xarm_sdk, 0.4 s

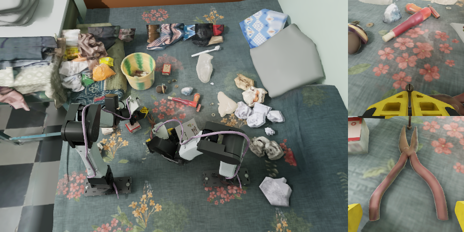R 216 26 24, 73 31 -61, 41 -91 2, 94. L 345 87 47, 31 -86 -40, -94 -34 1, 3. Camera -169 -22 981, 45 -3 -89, -7 -100 -1
right.set_servo_cartesian([215.8, 25.8, 24.0, 177.7, -52.3, 25.8])
right.set_gripper_position(842)
left.set_servo_cartesian([345.2, 87.4, 46.9, 178.0, -66.7, -68.1])
left.set_gripper_position(23)

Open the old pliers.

right.set_servo_cartesian([214.8, 25.3, 14.1, 178.1, -52.0, 25.1])
right.set_gripper_position(846)
left.set_servo_cartesian([329.3, 82.0, 48.6, 176.7, -67.1, -67.4])
left.set_gripper_position(0)
